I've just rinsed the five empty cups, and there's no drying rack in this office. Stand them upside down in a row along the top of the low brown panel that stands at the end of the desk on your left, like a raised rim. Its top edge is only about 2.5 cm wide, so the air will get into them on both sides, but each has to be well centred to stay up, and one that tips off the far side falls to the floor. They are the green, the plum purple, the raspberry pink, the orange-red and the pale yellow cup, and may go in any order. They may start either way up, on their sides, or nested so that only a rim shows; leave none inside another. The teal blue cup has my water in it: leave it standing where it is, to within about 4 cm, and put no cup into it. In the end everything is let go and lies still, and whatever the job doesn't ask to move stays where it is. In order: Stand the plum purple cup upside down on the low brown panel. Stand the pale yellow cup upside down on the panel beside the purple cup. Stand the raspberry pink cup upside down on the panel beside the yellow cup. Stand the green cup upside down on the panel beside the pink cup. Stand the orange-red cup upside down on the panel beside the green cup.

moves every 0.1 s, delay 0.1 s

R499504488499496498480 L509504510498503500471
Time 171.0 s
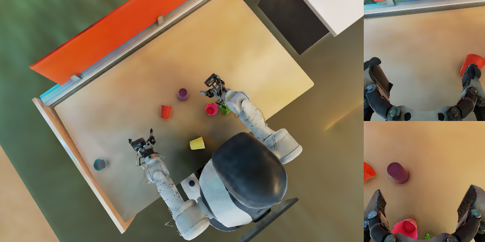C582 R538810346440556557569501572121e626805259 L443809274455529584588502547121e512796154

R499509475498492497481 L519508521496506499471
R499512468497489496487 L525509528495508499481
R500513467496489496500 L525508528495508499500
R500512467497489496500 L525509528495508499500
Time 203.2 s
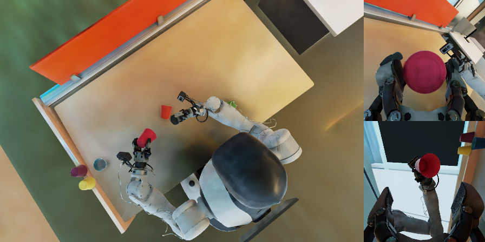C582 R488795291409477466480597487100e613804272 L453782265506507600582443499066e508796153

R525511508517494496500 L474516475492496503490
R525511507517494496500e514493516 L474515475493496503490
R526512507518493496500 L474515474493495503490
R526511508517493496500 L474516474492495503490
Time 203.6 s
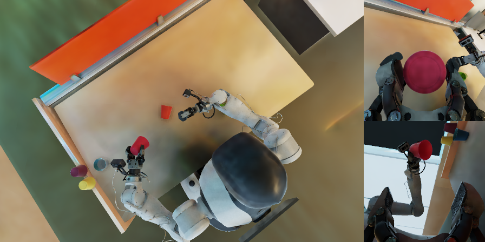C582 R499801293412493453487599510100e619801279 L443788255500517599584447509066e505793148

R525511509517493496500 L474516474492496503490
R525511508518493496500 L474515474492496503490
R525511508518494496500 L474515474492495502490
R526511507517494496500 L474515475492495503490
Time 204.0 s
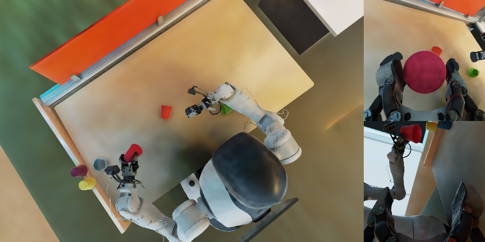C582 R509806296417511445490594533100e625797286 L433794245494527596585451519066e503791144

R526512507517493496500 L474516474492495503490
R526512507517493496500e520481519 L474515474493496503490
R525511507517493496500e522479520 L474515474493496503490
R526512507518493496500 L474515474492495503490
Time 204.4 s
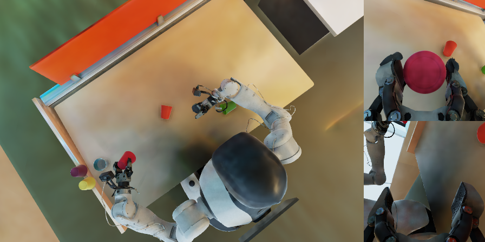C582 R520811298424529442492584553100e633792291 L424800236487536592586457529066e501789142

R526512507518493496500 L475515474492495502490
R527513506517493496500 L475515474492496502490
R527513506516493495500e520479511 L474515474492496503490
R526513506516493495500e520476512 L474514474493495503490
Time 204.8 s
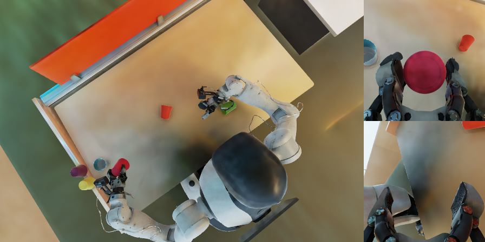C582 R530816301432547444490569572100e640785296 L414806226481545587585464538066e498787140

R526512507517492496500 L474513474493495503490
R526512506517492496500 L474513474493495503490
R526512506517493496500 L474512475493496503490
R526512506517493496500 L474513475493496503490
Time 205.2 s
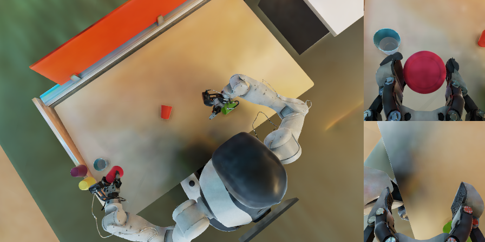C582 R541822304441564451485551585100e647777298 L404812216474553580584471547066e495785139

R526512506517493496500 L474512475493495503490
R526512505516493496500e519478500 L474513475493495503490
R527512505516493496500e519477500 L474512475493496503490
R528513505517493495500 L474512475493496503490
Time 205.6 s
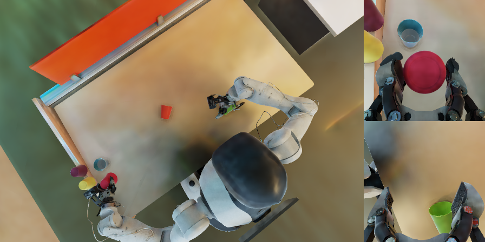C582 R551827307449578464479529593100e655770298 L395818206467560573582480554066e491784139

R527512504516493495500 L474512475493495503490
R526512504516493496500 L475513475494495503490e488491496
R527512505516493496500 L475513476494496503490e487489495
R517508501509496497500 L486510484495498501490
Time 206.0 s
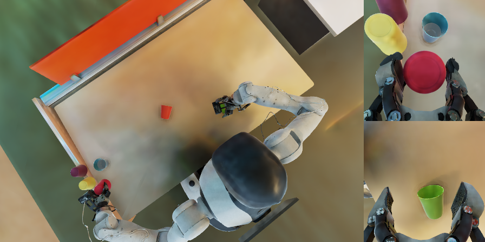C582 R561832310456588480471507595100e661761297 L384823196460564565579489560066e487781138

R515507500507496497500 L488508486496498501490
R515507503510495497500 L485507485495497502490
R517508502510495497500 L484508485495497501490
R510505499505498498500 L490504492
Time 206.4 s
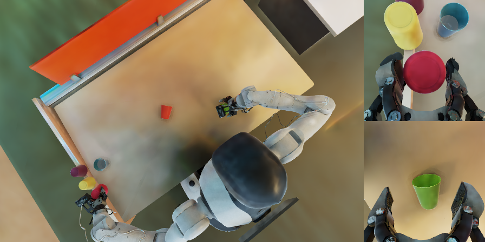C582 R568835312461592490465495594100e665753297 L379827190456568559577495563066e484779138

R509504500504498498500 L492503493498499501490
R509504502505498499500 L492504492e495493496
R509504501505498499500 L492504492498499501490e495492495
R508504500504498498500 L494504492497498501490
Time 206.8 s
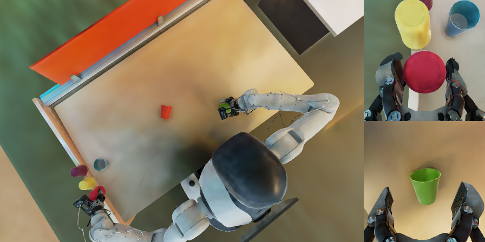C582 R571836313463593497463488592100e666747298 L376828187455569557576497565066e482778138

R506503499503498498500 L495504494
R506503500503498499500 L495503494
R506503500503498499500 L495503494498499500490
R507503500503498499500 L494502495
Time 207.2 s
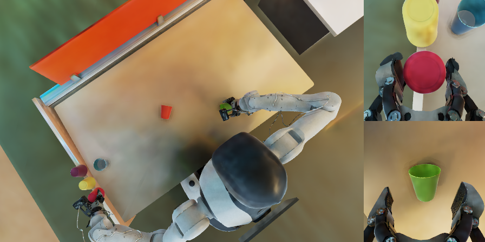C582 R573837313464593501460484590100e666744299 L374830185454570554575499566066e480777137

R503502499 L496501497
R502501499 L498499498
L499499499
hold
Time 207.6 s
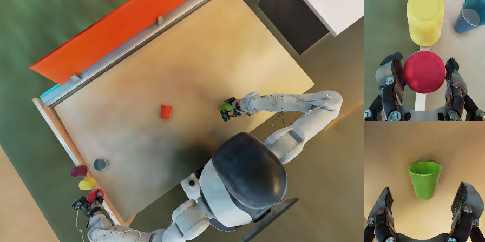C582 R575838313465594502459482589100e666743299 L373830184453571553575500566066e480776138

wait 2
R500512500 L499501499
R500522502499499499500 L499503498
R499530502 L499504499
R496530504499500500500 L499504500
R494530503 L499503500
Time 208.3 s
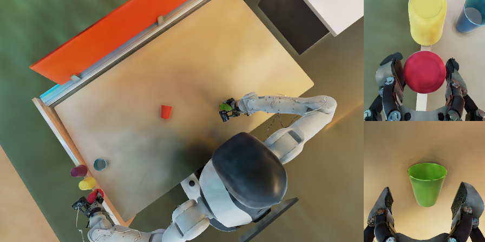C582 R575847314466594501457484589100e666753296 L372831183453571553575500566066e479776138

R493530504 L500503500
R493525504 L500503501
R494521503 L500502501e499495496
R496511502500500501460 L500502501500500500527e499495495
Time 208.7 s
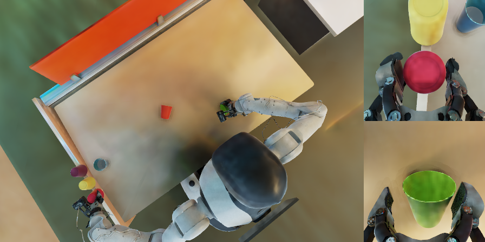C582 R573858315466594500457484589100e663765292 L372832183453570553575500566066e479776138

R498504501500500501460 L501502499499500500527
R498500501500500500460 L501502499499500500523
R499500501500500500460 L501501500500500500506
R499500501500501500460
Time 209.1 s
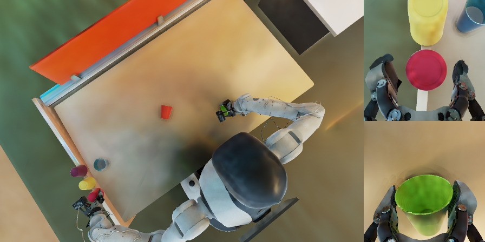C582 R572860315466594500457484589084e662768291 L372832183453570553575500566091e479775137

R500500501500501500460
R500486501 L500491500
R500473500 L500481500
R498458501 L499469500500500502500
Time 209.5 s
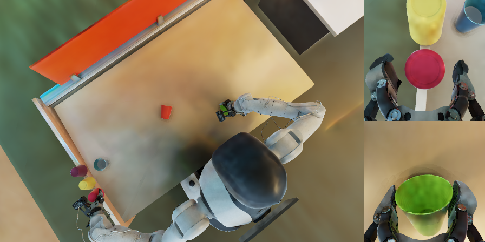C582 R572857315466594500458485589084e663766292 L373831183453571553575500566091e479775136

R497452500500500501490 L500464501
R488457498498501502490 L504470504501502506500
R483466496496502502490 L507478506502504510500
R474473492493503504490 L513490508503505512500
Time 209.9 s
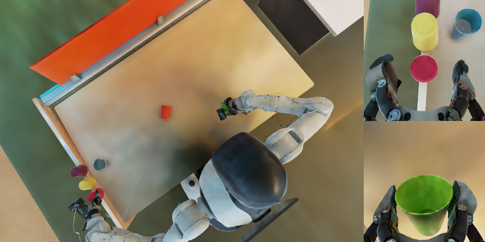C582 R570840314465594497459487591084e664758296 L373819185450567555576504565091e482774134

R470476492492504505490 L514493510503505514500
R467479490492505506490 L516496511504506515500
R467482490492505506490 L516497512504506515500e525506495
R466484489491505506490 L516499511504506515500e523504495
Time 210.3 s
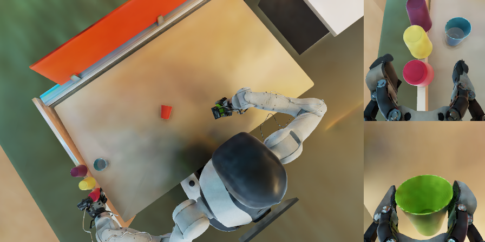C582 R558832309459590489466496594084e660765296 L378816189442553562579517559091e492778132

R466485489490505505490 L517501512503506515500
R466485489490505505490 L517502512504506515500
R466485489491505506490 L517501513504506515500
R466485489491505506490 L517502512504506515500
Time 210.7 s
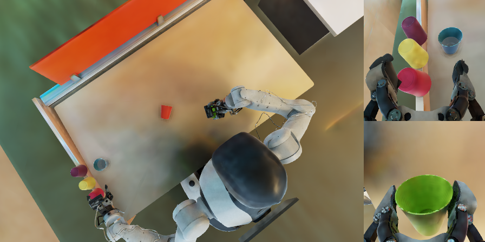C582 R545826304451585480473507596084e652775297 L384815194437535570578533553091e500780132

R467485488490505505490 L517502512504506515500
R467484488490505505490 L516503511503506514500
R467485488490505505490 L516503511503506514500
R467485488490505505490e479508506 L516502511504506515500
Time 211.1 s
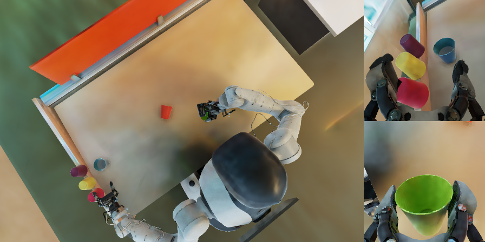C582 R532820300444578472479519596084e643782297 L391814199438517577573548549091e504782132

R467485488490505505490e480506507 L516503511504506515500
R467485488491504505490 L515502512504506515500
R467485487491504505490 L515502513504506515500
R467484487490505506490 L515502513504506515500
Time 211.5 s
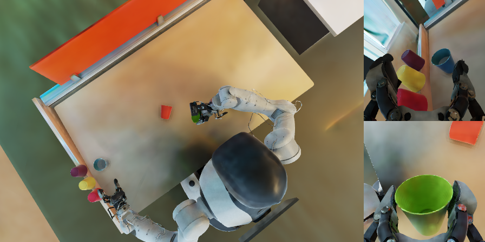C582 R519815295437570466484531594084e634786298 L397814204444498583565561545091e504784135

R467484488490505506490 L514502512504506515500
R468485487490505505490 L514501512503506515500
R467485487490505505490 L514501513503505515500
R467484487490504505490e477507497 L515499514504505515500
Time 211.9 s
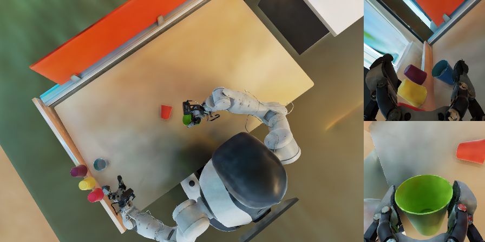C582 R507809290429560463489543590084e625791297 L404814209454482587553573543091e502787139

R468483487490504505490e477507497 L516497514504506514500
R469482488492504504490 L518492516503505513500
R469481487492504504490 L520488517503505512500
R480486492495502503490 L514491512502503507500
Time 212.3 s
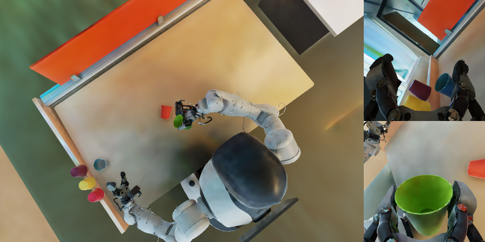C582 R494803285424551460491554584084e616794295 L411811215465470589541580543091e500789143

R475482490494503503490 L519484516503504509500
R464475487492505504490 L529475524504505514500
R454466481490505506490 L538470530504507517500e506499496
R453465481489505506490 L540468531504507517500e504498495
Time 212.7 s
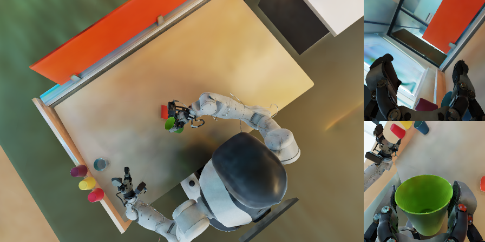C582 R482795281419543460494562579084e605795292 L421803223477461589530584545091e502790144

R453464481489505506490 L541468532504508517500
R453465481489505506490 L541467532504508517500
R452465481489505506490e456497478 L541467531505507518500
R453466481489505506490e456494476 L540466531505507518500
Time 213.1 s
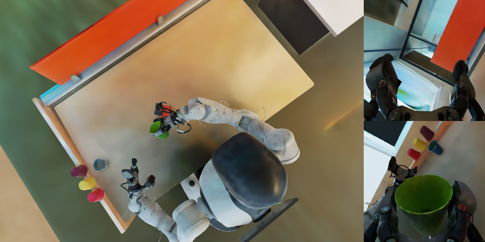C582 R463781274413530461494573569084e589795287 L437791235497453588513587547091e503790143

R454465481489505506490 L539467531505507517500e492499500
R455466482490505505490 L539466530505507517500e489498500
R461470484491504504490 L535472527504507515500
R467475486492503504490 L529475522504505512500
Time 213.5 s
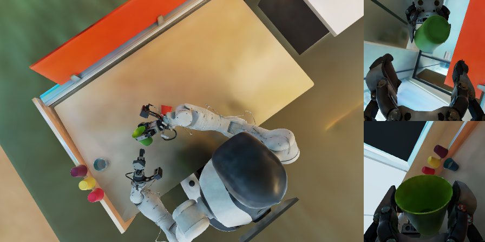C582 R445768267408517465493581558084e573792278 L453778247517450585496586552091e502790144

R481486493496502502490 L515485512502503507500
R494494497 L505494504
hold
hold
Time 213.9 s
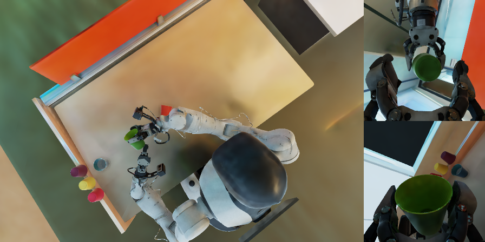C582 R438764264407513466492584554084e567789275 L458774251525449583491584554091e500791146

hold
L495496507501500501500
L490491514502499501500
L492492511
L493494510502500501500
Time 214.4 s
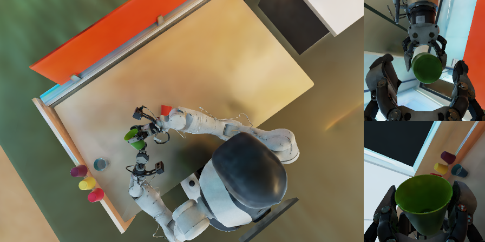C582 R438764264407514466493584554084e567789275 L456772254525448582490583555091e498792149

L492495511
L492493511502500502500
L494494509
L497496505
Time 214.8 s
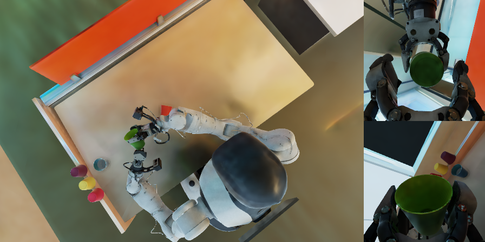C582 R438764264407513466492584554084e567789275 L454769258525447581488581557091e495793152

L497497504
L496497505501500500500
L495497506
L496496506501500501500
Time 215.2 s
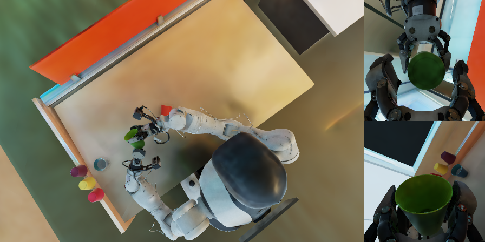C582 R438764264407513466492584554084e567789275 L452768260526446580488581558091e493794154

L496496506
L497498504
L498499502501499500460
L500500501501499500460
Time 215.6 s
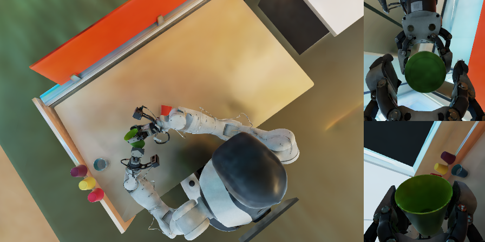C582 R438764264407513466492584554084e567789275 L451767262526446580487580558086e492794156

L500500500500500500460
L500500500500500500460
L500500500500500500460
L500500500500500500460
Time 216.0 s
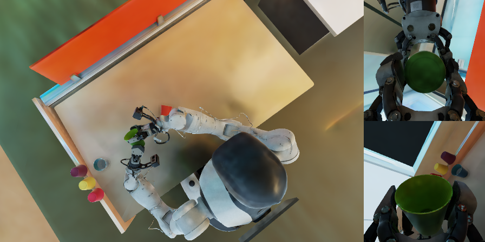C582 R438763264407513466493584554084e567789275 L451767262526446580487580559065e492794157

hold
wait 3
R500500500500500500519
R500500501500500500519
R497498508502498500516 L502507491500499498490
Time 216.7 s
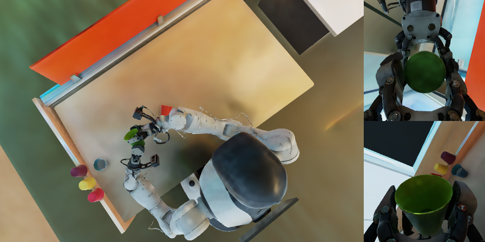C582 R438763264407513466492584554091e567788276 L451767262526446580487580559065e493794156

R494496515505497499500e494484524 L505513481499499495490
R498504517510495497500e497482532 L497516473497496489490
R505514515515492495500 L488514471496494485490
R509521511515491494500 L482512471496493483490
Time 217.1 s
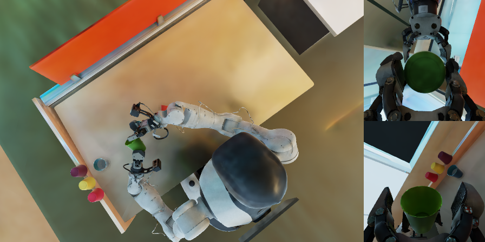C582 R437764268410519461490579561100e566783283 L451772255518445582494582557065e498793150

R509520511515491495500 L481511472496494483490
R510521509516491495500 L481511472496494482490
R511522510516492495500 L481511472495493482490
R511522509515492495500 L481510472495493483490
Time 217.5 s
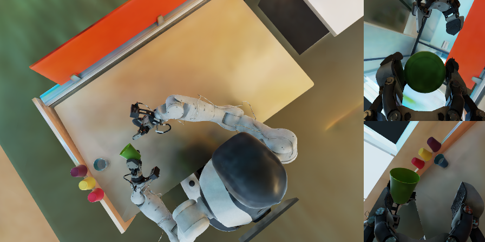C582 R441771271417533456486565575100e567778291 L443776244496448585511585552065e505789142

R511522509515491494500 L481510472496494483490
R511522509516491494500 L480510472496494482490e512483478
R511521510516491495500 L480510473495493482490e511481478
R511522509515491495500 L482510473495494483490
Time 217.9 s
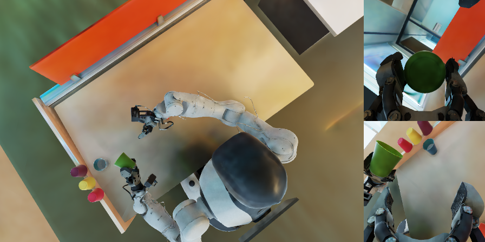C582 R446779274426549454479548585100e567773296 L434780233476457587528583549065e512784134

R511522510515492495500 L482510473496494483490
R512522509515492495500 L481510472495493483490
R512521510515491494500 L481510472495493483490
R512521510516491494500 L482509472496494483490
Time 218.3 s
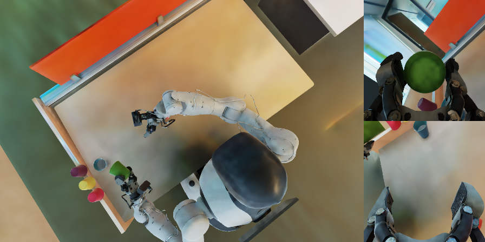C582 R450788277435563457470531590100e567770300 L426785223459471586544576547065e516777127

R511521510516492495500 L482509473496494483490
R511521508515491495500 L481509473495494483490
R512522509515491495500 L481509473495494483490
R512521510515491495500 L481509473495494484490
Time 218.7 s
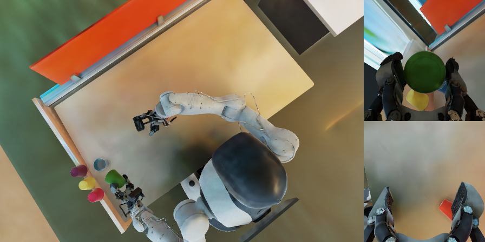C582 R455796280445575464459513590100e566766302 L418789212446488583559566547065e519771123

R512521509515491495500e500486508 L481508473495494484490
R512521510516492495500e500485508 L481508473495494483490
R512521511516492495500 L481508473496494483490
R512521509516491494500 L481508473496494484490
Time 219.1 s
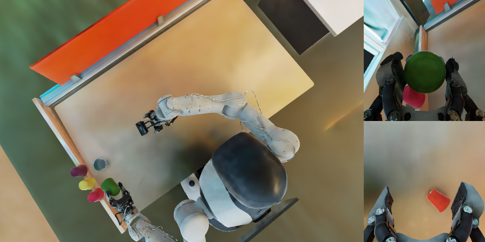C582 R459804283454585475449497586100e565762304 L411794201438508578570552549065e519766119

R512521509515491494500 L480508472495494484490
R511520507515490495500 L480509472495494483490
R512520508515491495500e499489504 L480508473495494483490
R512520507515491495500e498488504 L480508473495494483490
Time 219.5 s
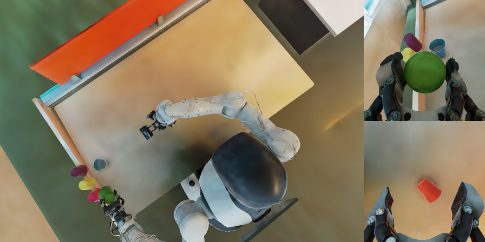C582 R464812287463592489437484576100e565760304 L403798190437529572577536553065e515761117

R512519510516491495500 L480508472495494484490
R512520510516491495500 L480509472495494484490
R512520508515491495500 L480509472495493483490
R511520506515490495500 L480509472495494483490
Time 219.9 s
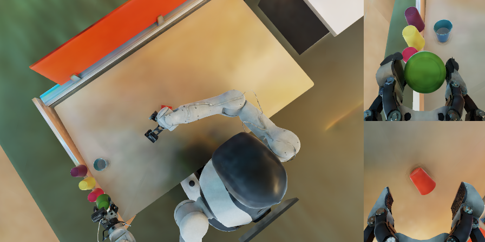C582 R468819290469595505427473563100e564757305 L396803179440549564579519559065e507756115

R512520507515490495500e496492499 L480509473495494483490
R512520506515491495500e495491499 L481515474495494485490
R511519508516491495500 L483520477496495487490
R511519507516490495500 L489528483497497490490
